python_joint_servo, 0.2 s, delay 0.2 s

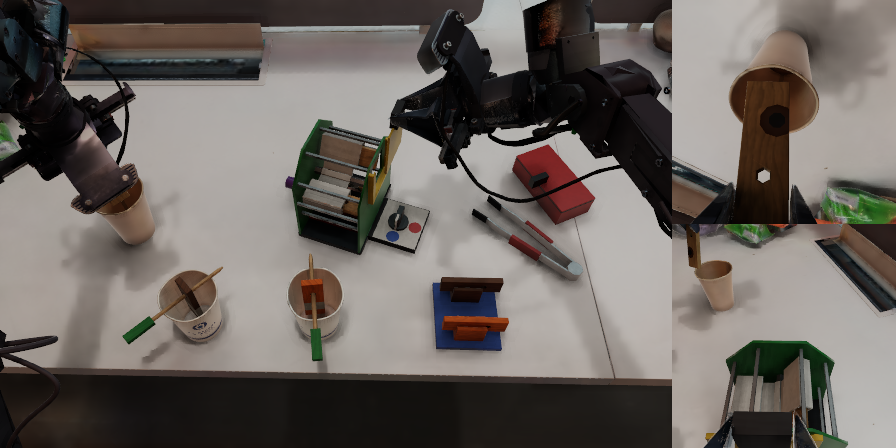R joints 14 118 112 -32 -49 -31, 494 -39 238, 29 86 -42, 94 -33 -2, 26. L joints 4 118 126 -78 -6 145, 466 351 189, 30 11 -95, -62 77 -11, 26. Camera 8 8 711, 57 5 -82, 4 -100 -4
right.servo_j([0.249, 2.056, 1.948, -0.562, -0.854, -0.542])
right.gripper.move(0.026)
left.servo_j([0.078, 2.060, 2.204, -1.360, -0.102, 2.532])
left.gripper.move(0.026)

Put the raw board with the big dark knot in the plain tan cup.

right.servo_j([0.261, 2.073, 1.959, -0.529, -0.835, -0.531])
right.gripper.move(0.000)
left.servo_j([0.060, 2.109, 2.246, -1.334, -0.169, 2.643])
left.gripper.move(0.000)
